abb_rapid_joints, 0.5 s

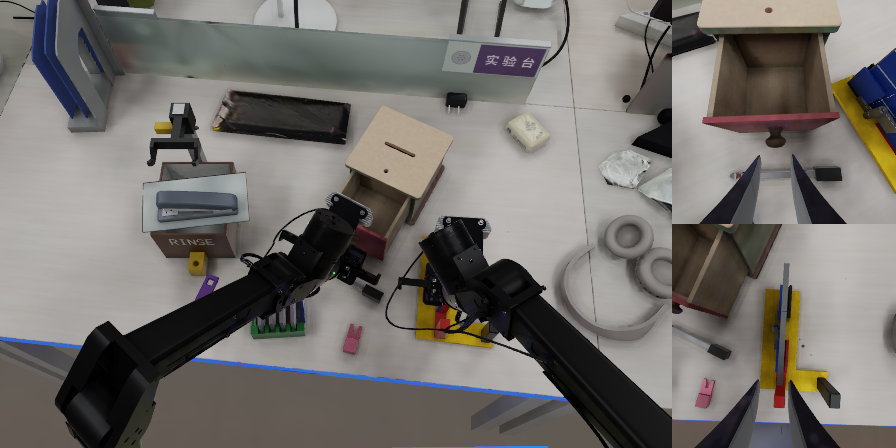R joints 31 82 66 -52 13 35, 301 -175 130, 40 -2 -92, -12 -99 -3, 27. L joints -41 108 75 -15 -8 -9, 385 -12 89, 56 -34 -75, -51 -86 1, 28. Camera 1 0 953, 44 0 -90, -1 -100 -1
T_ROB_R: MoveAbsJ [30.6,82.3,65.6,-51.6,13.4,34.9], vmax, fine, tool0;
T_ROB_R: g_MoveTo 27.5;
T_ROB_L: MoveAbsJ [-41.1,108.0,74.8,-15.2,-7.7,-9.0], vmax, fine, tool0;
T_ROB_L: g_MoveTo 28.3;

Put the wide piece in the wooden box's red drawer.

T_ROB_R: MoveAbsJ [30.7,82.7,65.7,-49.5,17.8,34.9], vmax, fine, tool0;
T_ROB_R: g_MoveTo 27.0;
T_ROB_L: MoveAbsJ [-41.9,102.5,72.5,-19.0,-8.9,-9.7], vmax, fine, tool0;
T_ROB_L: g_MoveTo 0.0;
